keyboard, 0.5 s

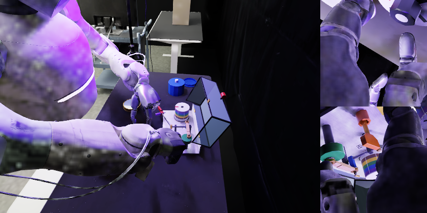R 18 529 419, 2 96 28, -97 9 -23, 78, tips -59 -48 196, -59 -143 202, -27 -77 97, -7 -80 92, 12 -87 82. L -84 562 584, -25 85 -47, 91 4 -41, 37, tips -49 69 190, -48 121 196, -27 81 97, -7 82 90, 12 88 79. Camera 653, 0 63 78, 100 0 0

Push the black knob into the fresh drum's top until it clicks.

R> z2 L> d5 f15 s1
